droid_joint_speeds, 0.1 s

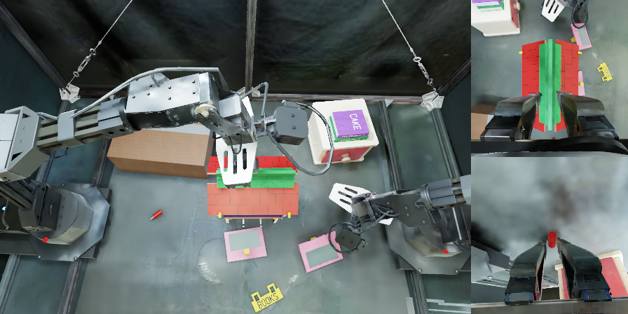R joints -3 -6 60 -29 47 -44, 89 -302 15, 35 -16 -92, 43 90 0, 11. L joints 8 14 -27 -2 85 5, 63 -4 293, 1 -31 -95, -100 -4 0, 19. Camera -154 8 792, 42 3 -91, 3 -100 -1

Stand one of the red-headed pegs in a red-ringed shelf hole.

[0.05, -0.07, -0.01, 0.01, -0.01, 0.05, 1.00, 0.00, 0.00, 0.00, 0.00, 0.00, 0.00, 0.65]
